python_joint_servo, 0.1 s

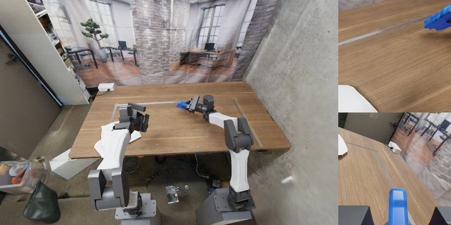R joints 8 125 86 27 -49 -38, 574 -59 149, 53 84 -14, 78 -41 48, 20. L joints 2 83 67 -24 20 17, 394 217 184, 72 -32 -61, -41 -91 -1, 60. Camera -113 77 861, 66 -3 -75, -6 -100 -2
right.servo_j([0.141, 2.189, 1.505, 0.468, -0.856, -0.671])
right.gripper.move(0.020)
left.servo_j([0.037, 1.450, 1.163, -0.425, 0.350, 0.296])
left.gripper.move(0.060)

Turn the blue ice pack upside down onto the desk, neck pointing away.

right.servo_j([0.173, 2.310, 1.589, 0.432, -0.886, -1.153])
right.gripper.move(0.000)
left.servo_j([0.038, 1.464, 1.171, -0.433, 0.381, 0.302])
left.gripper.move(0.061)
